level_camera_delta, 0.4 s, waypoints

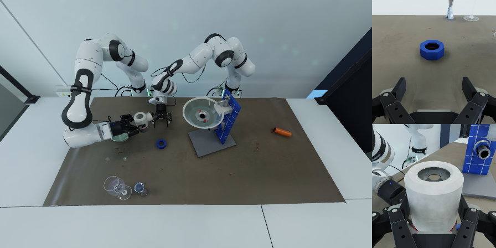R -234 672 503, 83 22 51, 52 -1 -85, 66. L -154 849 586, 5 35 -94, -100 1 -5, 88. Camera 878, 2 81 59, 100 -2 0

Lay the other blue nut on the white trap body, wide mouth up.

R495500503502499499460 L504498471499497501499
